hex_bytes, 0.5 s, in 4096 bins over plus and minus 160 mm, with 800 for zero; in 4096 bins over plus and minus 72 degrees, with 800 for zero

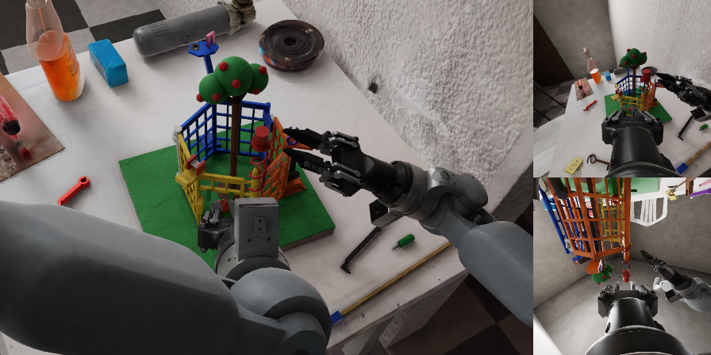R 76 580 472, -90 -43 2, -2 -2 -100, 32. L -10 637 405, -16 59 79, 99 8 14, 17. Camera 845, 6 81 58, 100 -8 0

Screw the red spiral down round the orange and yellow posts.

5EF6C477C8E2A077FBAD8800800800800800800D46
